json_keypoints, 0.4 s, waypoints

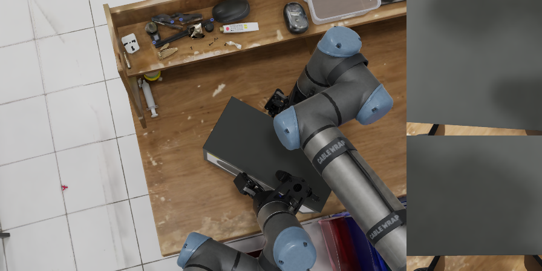R 500 -198 165, -29 27 -92, 68 73 0, 88. L 383 -88 163, 52 -2 -86, -63 -68 -37, 88. Camera 304 69 1207, 22 -5 -98, -24 -97 0
{"right": {"points": [534.8, -230.5, 275.3, 463.1, -237.8, 165.3, 536.1, -158.8, 165.1]}, "left": {"points": [321.3, -86.1, 265.9, 349.4, -124.6, 143.4, 417.4, -51.3, 183.1]}}

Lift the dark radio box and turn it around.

{"right": {"points": [548.7, -188.6, 274.7, 487.1, -227.0, 165.1, 516.9, -123.9, 164.9]}, "left": {"points": [296.5, -156.8, 270.3, 340.8, -179.1, 148.5, 368.5, -83.1, 188.5]}}
